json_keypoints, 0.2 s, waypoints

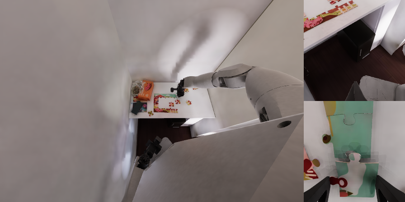R 424 -559 34, -1 0 -100, 74 -67 -1, 53. L 201 -66 181, 20 -75 -63, -97 -25 -1, 0. Base. Head -38 65. Camera 183 7 983, 34 -27 -90, -62 -79 0
{"right": {"points": [424.8, -559.4, 153.9, 397.0, -534.6, 34.2, 450.5, -583.5, 33.6]}, "left": {"points": [176.9, 24.1, 256.6, 190.9, -68.8, 181.4, 210.2, -63.9, 181.5]}, "base": [0.0, 0.0, 0.000], "head": [-0.668, 1.132]}

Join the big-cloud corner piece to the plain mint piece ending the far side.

{"right": {"points": [422.3, -560.5, 145.4, 395.8, -538.6, 25.6, 446.8, -582.8, 25.2]}, "left": {"points": [176.7, 23.9, 258.0, 190.6, -68.7, 182.3, 210.0, -63.7, 182.4]}, "base": [0.5, -0.4, 0.001], "head": [-0.668, 1.127]}
